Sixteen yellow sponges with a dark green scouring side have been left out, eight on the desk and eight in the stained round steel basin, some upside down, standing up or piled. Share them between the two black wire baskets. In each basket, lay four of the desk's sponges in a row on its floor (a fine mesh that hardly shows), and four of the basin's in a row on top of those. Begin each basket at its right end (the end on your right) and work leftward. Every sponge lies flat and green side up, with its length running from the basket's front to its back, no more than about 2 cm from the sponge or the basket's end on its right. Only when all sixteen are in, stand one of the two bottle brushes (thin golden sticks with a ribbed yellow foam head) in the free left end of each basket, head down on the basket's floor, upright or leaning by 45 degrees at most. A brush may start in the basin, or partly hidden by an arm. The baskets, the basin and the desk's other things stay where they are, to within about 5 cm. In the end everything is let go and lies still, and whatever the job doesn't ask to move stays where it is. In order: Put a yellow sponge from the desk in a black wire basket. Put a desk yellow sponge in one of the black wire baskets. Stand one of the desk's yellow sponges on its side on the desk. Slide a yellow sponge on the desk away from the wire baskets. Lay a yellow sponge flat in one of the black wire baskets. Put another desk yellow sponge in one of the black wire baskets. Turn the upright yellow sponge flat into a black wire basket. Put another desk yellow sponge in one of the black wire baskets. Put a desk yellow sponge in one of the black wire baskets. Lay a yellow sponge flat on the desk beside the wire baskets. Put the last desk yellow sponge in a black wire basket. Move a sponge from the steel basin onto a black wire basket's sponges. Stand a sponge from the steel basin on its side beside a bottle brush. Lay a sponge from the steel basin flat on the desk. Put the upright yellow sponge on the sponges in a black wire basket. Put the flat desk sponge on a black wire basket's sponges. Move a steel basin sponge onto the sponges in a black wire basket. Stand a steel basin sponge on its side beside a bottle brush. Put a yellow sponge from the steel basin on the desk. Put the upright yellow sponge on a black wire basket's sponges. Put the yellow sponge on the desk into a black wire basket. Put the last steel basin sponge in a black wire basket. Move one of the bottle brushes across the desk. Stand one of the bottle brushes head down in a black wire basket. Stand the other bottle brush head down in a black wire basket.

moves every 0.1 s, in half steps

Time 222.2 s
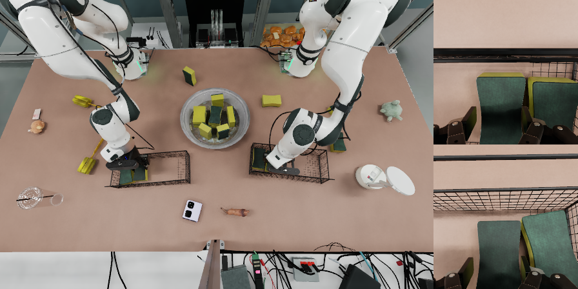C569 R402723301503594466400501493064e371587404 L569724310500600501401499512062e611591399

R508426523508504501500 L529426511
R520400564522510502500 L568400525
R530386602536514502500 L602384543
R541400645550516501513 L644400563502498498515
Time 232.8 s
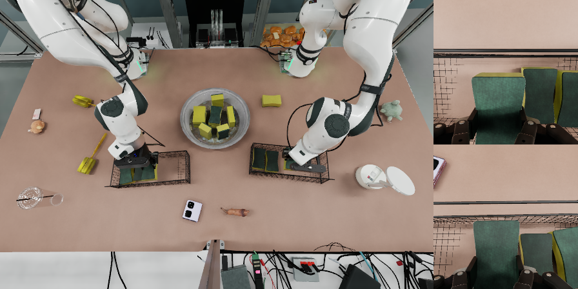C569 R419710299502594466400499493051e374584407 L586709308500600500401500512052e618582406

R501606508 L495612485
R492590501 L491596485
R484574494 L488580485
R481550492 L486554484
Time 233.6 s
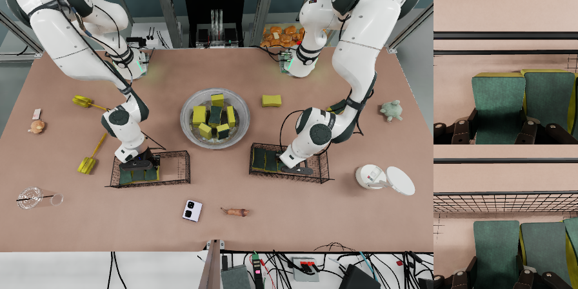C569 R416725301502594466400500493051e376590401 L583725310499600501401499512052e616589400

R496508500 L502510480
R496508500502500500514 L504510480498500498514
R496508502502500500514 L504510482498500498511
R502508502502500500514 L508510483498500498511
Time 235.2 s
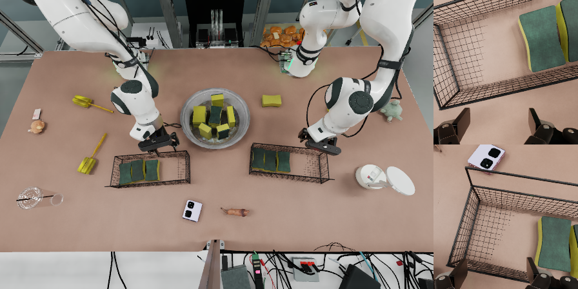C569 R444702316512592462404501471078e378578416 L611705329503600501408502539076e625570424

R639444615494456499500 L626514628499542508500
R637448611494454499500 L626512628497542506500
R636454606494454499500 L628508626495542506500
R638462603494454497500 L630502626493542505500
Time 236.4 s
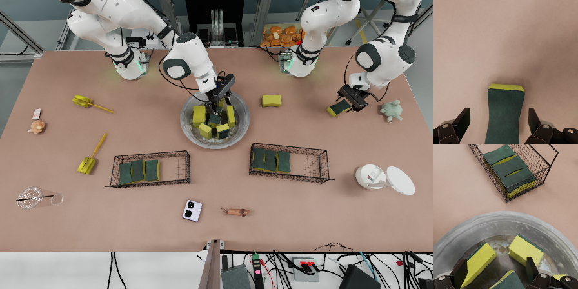C569 R512691365541586470443499418078e395579423 L669714384499600503448497585076e633562452

R679550577497452492500 L550488539494518499500
R679556579497454490500 L530486517494512497500
R679558581497454490500 L518484504494508497500
R679562581497454490500 L512484497494506499500
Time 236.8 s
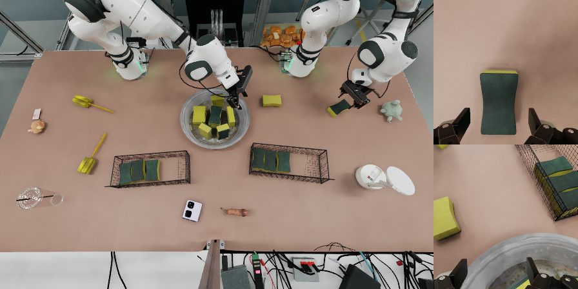C569 R536698380550584480462500407078e407590418 L672715388499600503452497588076e634562454

R681566581497454490500 L513484495492504499500
R679570579497456488500 L512484497492504499500
R675574576497458488500 L512484497492504499500
R654568564499462490500 L510486499494502499500
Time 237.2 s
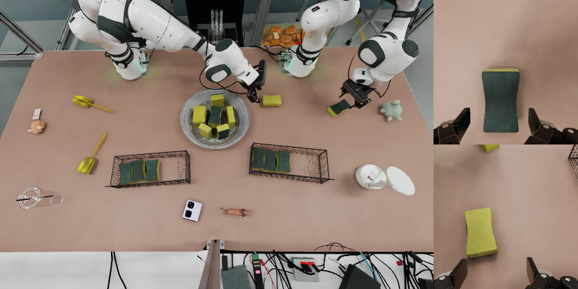C569 R560707396558581491484500401078e420607415 L673714388500600501453499588076e633562455

R633562552499468492500 L504488498
R598546528501476494500 L500494500
R569530511500484496500
R541516494500492498500
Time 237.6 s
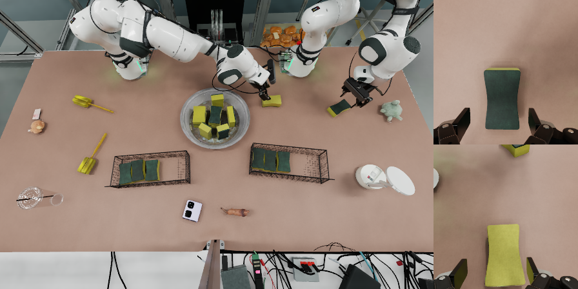C569 R573714403561579498496500400078e427621415 L673712388500600499453501588076e633562458

R523506488
R513502487
R507502489
R505504490
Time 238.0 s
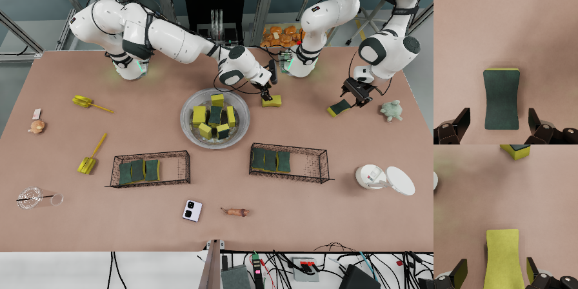C569 R575714403562579497497499400078e428624415 L673712388500600499453500588076e633562458

R505506492
R505506492
R504504496
R502504496
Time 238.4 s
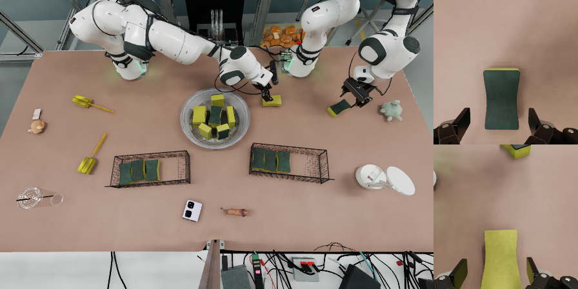C569 R576715402561579498498499400078e429625415 L673712388500600499453500588076e633562458

hold
hold
R496498502
R496496502
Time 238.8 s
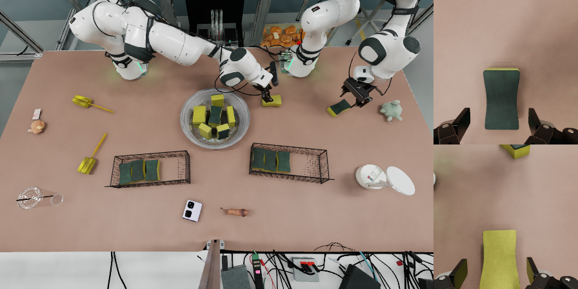C569 R576715401561579498498500400078e429626415 L673712388500600499453500588076e633562458

R496498504
R496498504
R496500502
R496500502
R496500502
R496500502
R496500502 L502500496
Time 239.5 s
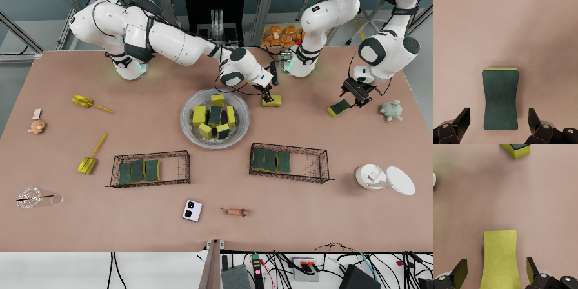C569 R576715402561579499498500400078e429626415 L673713388500600500453500588076e633562458

R496500502 L502498496
R496498502 L502498496
R496498500 L502498496
R496496500
R498496498
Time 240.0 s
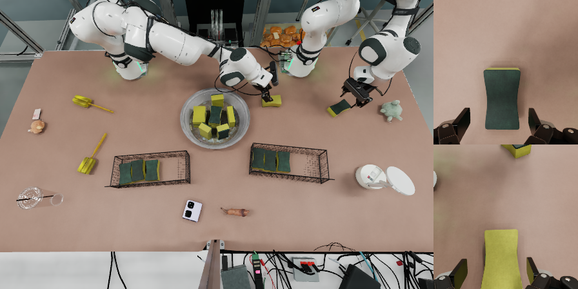C569 R576715402561579499498500400078e429626415 L674713388500600500453500588076e633562457

R498496498
hold
hold
hold
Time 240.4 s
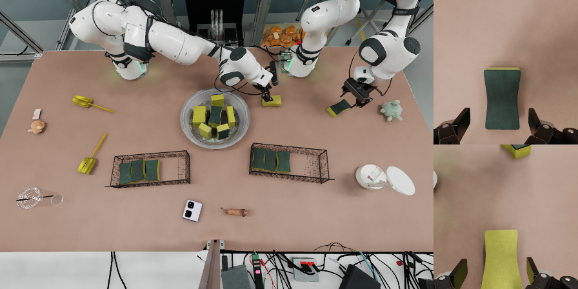C569 R576714402561579499498500400078e428625415 L674713388500600500453500588076e633562457

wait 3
R498506498 L502514496
R494510497500498500500 L505528494
R494524497 L505552494
R496538498500496498500 L503572494
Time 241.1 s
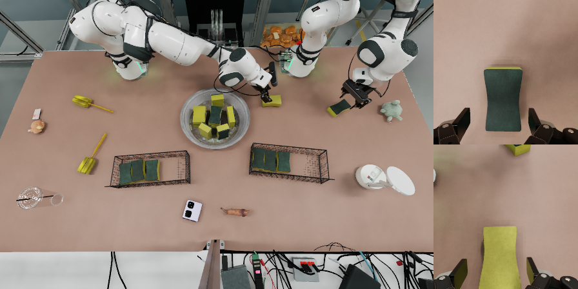C569 R574716401560580499498500400078e428626414 L674716387501600500453501588076e634562453

R512552497 L500578496
R532564499 L502574498
R546564501503498494500 L504556498
R558560500501500494500 L506538499
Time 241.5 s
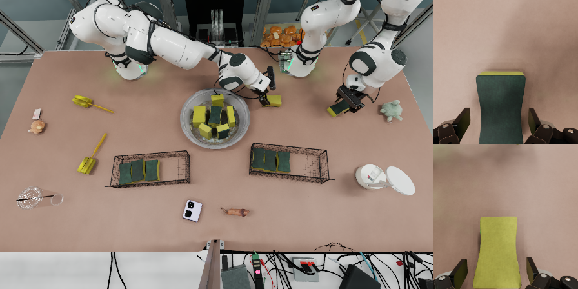C569 R574723401559581500500500400078e429630415 L674726388500600501453500588076e638565440

R556548500501500494500 L504518498500500500460
R548536501 L500504498498500500460
R536522498500502496460 L498496500498500502460
R526514497500502496460 L496494502496500502460
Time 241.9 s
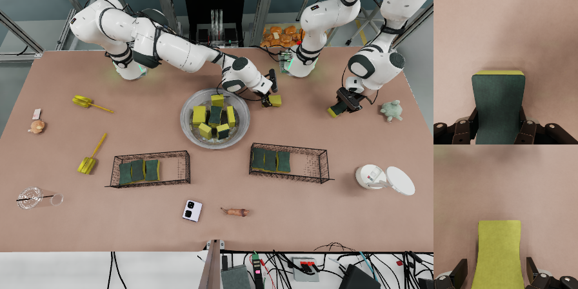C569 R578728402560580500500500400069e432636417 L674728387501600501454499589050e639566436

R518508498500502496460 L496494502496500502460
R516508500500500498460 L496492504496500502460
R514508501500500498460 L491482507498498502460
R514508501500500498460 L489472511
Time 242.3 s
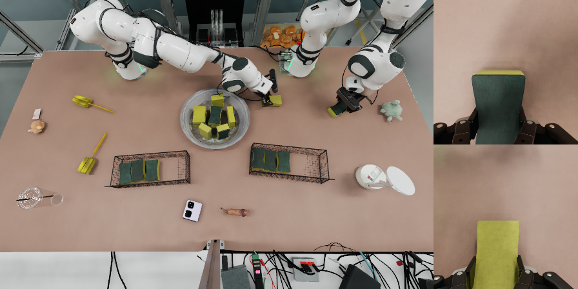C569 R578727401560580500500500400052e432637417 L674728387501600502454499589050e638566437

R508498503500500498460 L476440498498494502490
R504486504 L461408484496488502490
R492452501500502500490 L433384449494478503490
R480418500502502502490 L412374421494470503490
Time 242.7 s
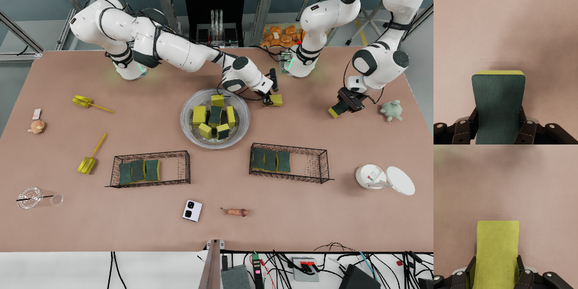C569 R579725401561579499500499400052e431634416 L670720383501600502448498585050e636564444

R439378492503504512490 L386388396494462501490
R399352486504506521490 L373408382496458502490
R351354479503508530490 L370432376498456500490
R315366477502508538490 L372448374500454502490
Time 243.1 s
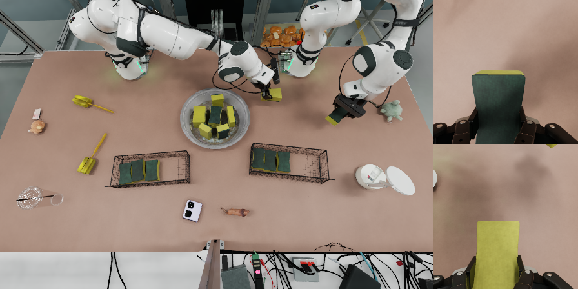C569 R568704397555584499499500400052e423615413 L653707365502600499431502573050e630562450

R293400477502508542490 L375460370502454504490
R287428478502510542490 L377472367502452504490
R293450477502508540490 L376486361504452504490
R301458476502506538490 L374496358503452506490
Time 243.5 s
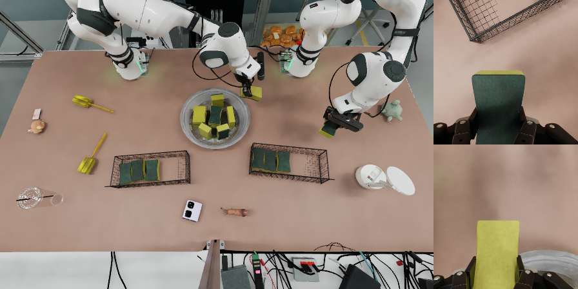C569 R538693392534594498494500400052e406593414 L634701345502600498416503554050e628564442

R312460475502506536490 L374504356506452505490
R318458471502506534490 L376508355506452505490
R324458470501506534490 L381512351506454503490
R326458468501506534490 L383514349504456500490
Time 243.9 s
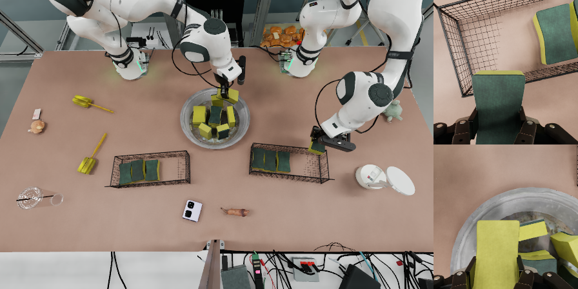C569 R509689387514599500490502401052e393581419 L616701325500600498405501532050e626569426

R331462466501506534490 L397516367504462500490
R333464465501506532490 L409514384504466500490
R337470463501506532490 L434510417504474500490
R339476461501504532490 L456504441504482498490
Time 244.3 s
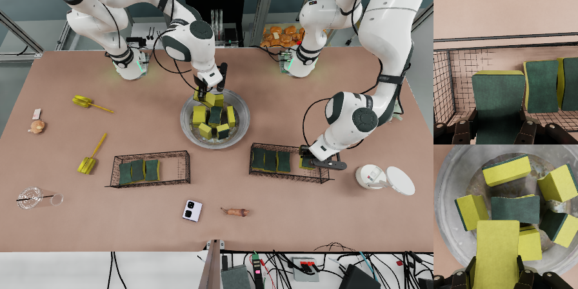C569 R480687382493600503486502401052e386574427 L603704309499600499401499516051e623577412

R345484460501504532490 L477498469502490498490
R350490454501504530490 L489492487502494498490
R350496452501504530490 L496490498
R349500448501504530490 L498490504
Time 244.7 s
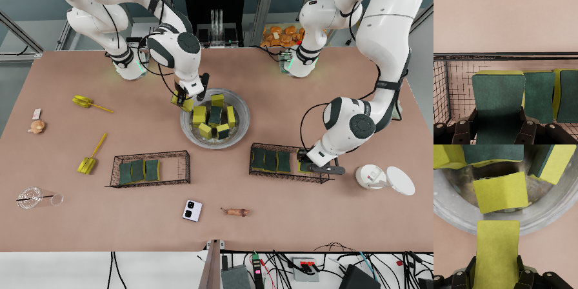C569 R454689377475596507482503402052e382571431 L601704305499600499401499513051e622580409

R345506448501504532490 L500490504
R341512443501502534490 L500490504
R339518439499500534490 L498490504
R339524439501500534490 L498492502
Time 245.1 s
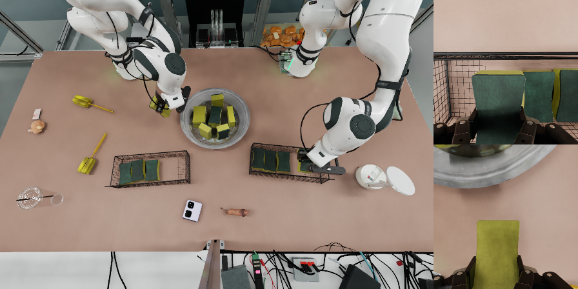C569 R426693372457590513477503403052e379570431 L600704306500600500401500512051e622580409

R340530437501500534490 L500494504
R340536437501500534490 L502496504
R344546436502500534490 L502498504
R346554436504500535490 L504498504
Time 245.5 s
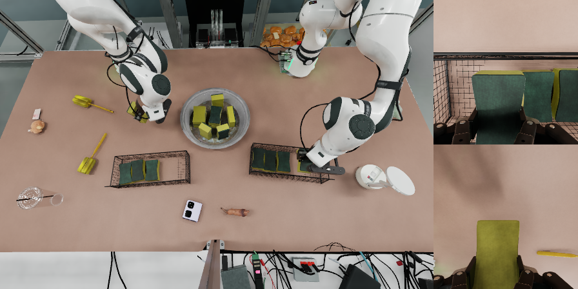C569 R398697367441579518473501404052e376571427 L600703306500600500401500512051e621580409

R350562434507500533490 L502496504
R354566433507500533490 L502498504
R376562439505500529490 L500498504
R395556443501500526490 L500498504
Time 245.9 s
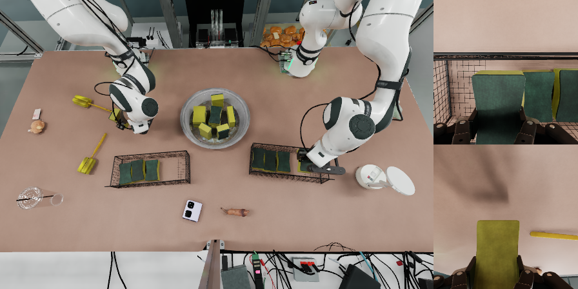C569 R372706363430567524471504404052e373576418 L600703305500600500401500512051e621580409

R433540449498500520490 L500498504
R461526450494498516490 L502498504
R491514453493496509490 L502498504
R507508452491494507490 L502500504
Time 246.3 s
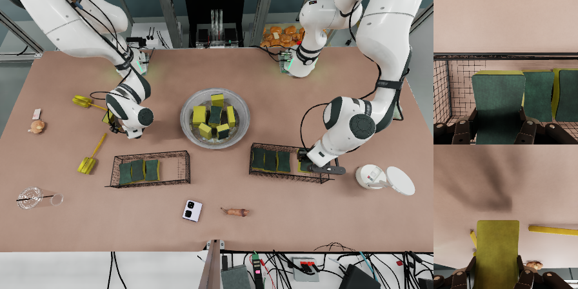C569 R363709363426562527469505405052e371579413 L600703305500600500401500512051e621579409

R515506453489494505490 L502500504
R515506453490494503490 L500502504
R517506453490494503490
R517506453490494503490
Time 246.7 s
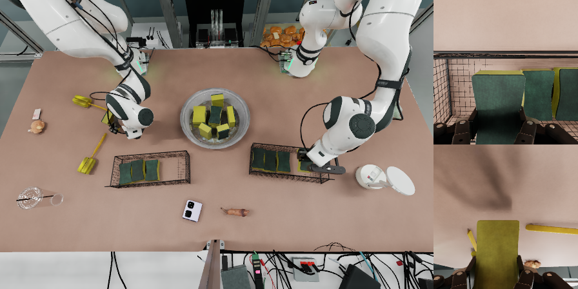C569 R363709361425562526470503405052e371579412 L601703306500600500401500512051e621579409

R518508462492496503490
R517508476
R511506487
R504502496
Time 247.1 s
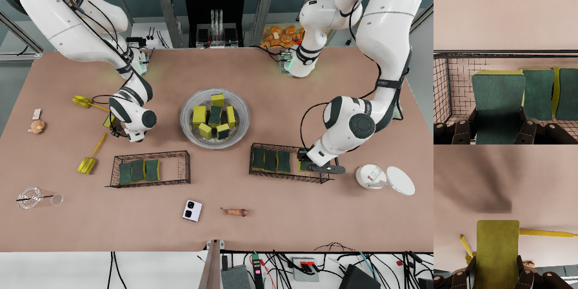C569 R365711357425562523471500404052e372581410 L601703306500600500401500512051e621579409

hold
R498494504
R498494504
R498494504
R498494502
R498494502
R498496502
R498496502
R498496502
R500508498 L498516496
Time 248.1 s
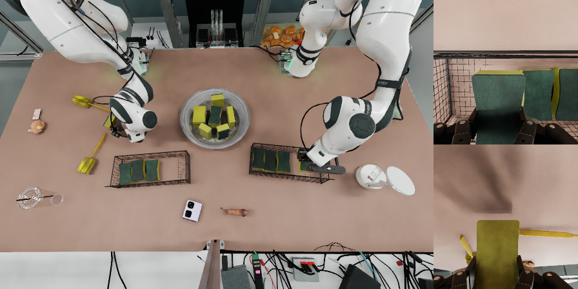C569 R365711357424561523471500404052e372582409 L600703306500600500401500512051e621579409

R503522494 L497530494502500500490
R503538494502500498490 L497562494
R505552494 L497592494504500500490
R505556494 L495610489
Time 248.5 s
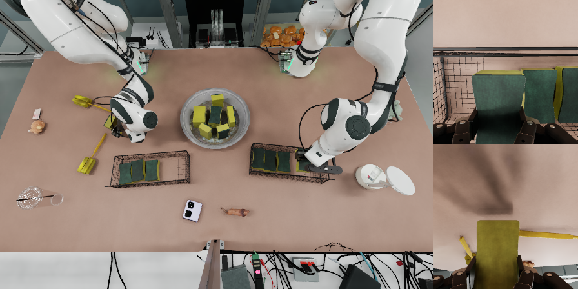C569 R365712357424561523472500404052e372583408 L600709307500600501401500513051e621581407

R505554492 L495616489
R505544492 L491602487
R505532492 L489584487
R505524492498500498525 L491560485
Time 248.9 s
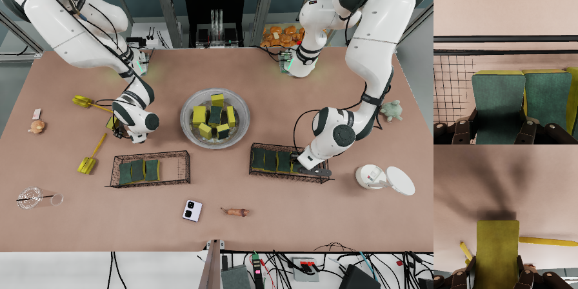C569 R365715358424561524471501404052e372584406 L599722308499600502401499513051e620586401

R505522492498500498525 L494540483
R505520492498500498525 L498526482
R505520494498500498519 L502516484
R503520494498500498506 L502514484500498498514
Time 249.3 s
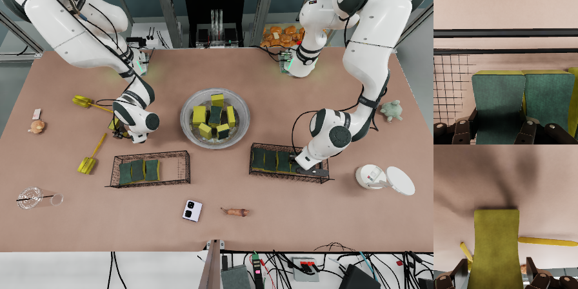C569 R365715357424561523471501404077e372584406 L598725308499600502401499513051e620587400

R503520494 L501514486500498498511
R506508499 L508514485500498498511
R510494505 L512512485500498498506
R520462502500504498500 L511502491
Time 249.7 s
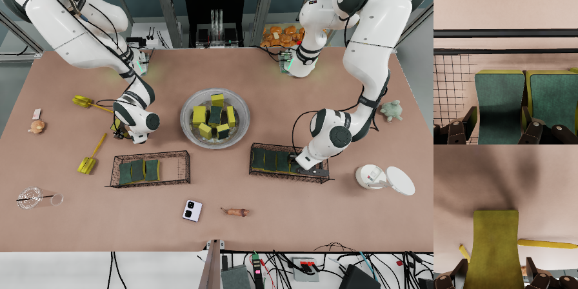C569 R366716357424561522472500404076e373585406 L599725308500600502401500513061e620587401

R530432499500510500500 L510490497
R536392500502532500500 L493456511500502500500
R542360502504550502500 L477424524
R538352504506576501500 L446400557502508498500
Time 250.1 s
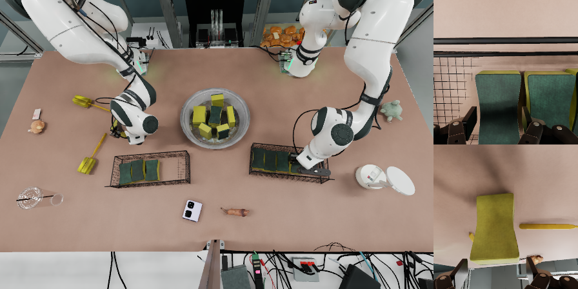C569 R370703356427560533458498409076e373583408 L598720308500600500401500514061e620585403

R532360505506596501500 L417386588504512498500
R515394508508610499500 L392394616504516498522
R501426508510616499500 L380408630502516500522
R491470507512618497500 L379420638502518500521
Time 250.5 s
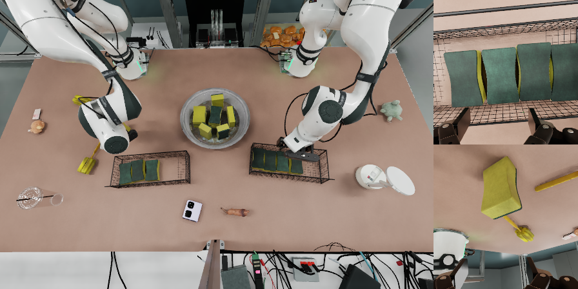C569 R370685358452559565418497442076e370585406 L580704321500600500403500522080e617575416

R485498505515620495500 L381428639502518498507
R484516498515620493500 L384430635504518498500
R483518494515620493500 L382430629504516498500
R485518492513618491500 L383428625502516500500
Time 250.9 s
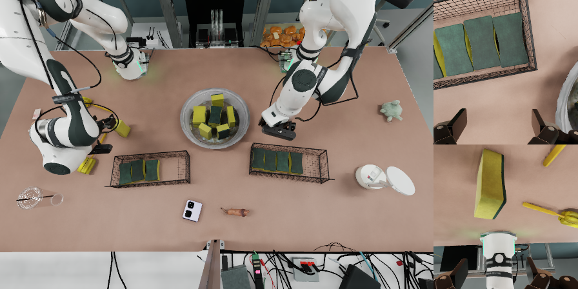C569 R365688359499555583400498500076e359590400 L561695340501600499406501533083e614569430

R484516494511618491500 L379426622502516500500
R484520496509618489500 L379426624504516502500
R486528501507618491500 L377426624504516502500
R485536507505618488500 L375426624506516503500
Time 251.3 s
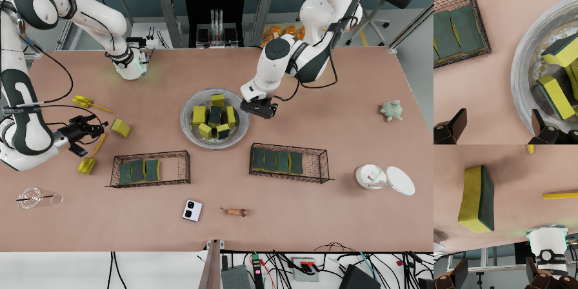C569 R360694358548551572417498556076e346592401 L542685358502600498410503543083e613565440

R487538513505618488500 L371426623506516503500
R486538515503618488500 L369424621508514503500
R486538515501620490500 L366422615508514505500
R485538512499618492500 L379428600508512505500
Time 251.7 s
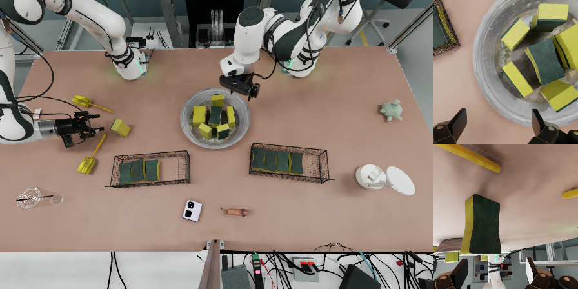C569 R355704359582546534463499593076e337588408 L524675376502600496414504551083e612564447

R483540512499616492500 L391436585510512505500
R487532513497604492500 L417452560510508503500
R489524513495590493500 L436464540510504503500
R495510510492566495500 L454480519510500503500
